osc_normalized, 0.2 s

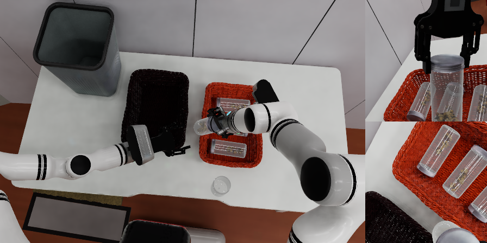R 418 -112 243, 26 23 -94, -73 -58 -35, 54. L 377 -17 204, 46 -75 -48, -89 -36 -29, 60. Camera 111 -47 1110, 33 4 -94, 11 -99 0

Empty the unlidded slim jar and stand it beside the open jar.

[-0.008, 0.054, -0.001, 0.011, 0.005, -0.015, -0.20, 0.042, 0.002, 0.027, 0.012, -0.002, 0.008, -1.00]
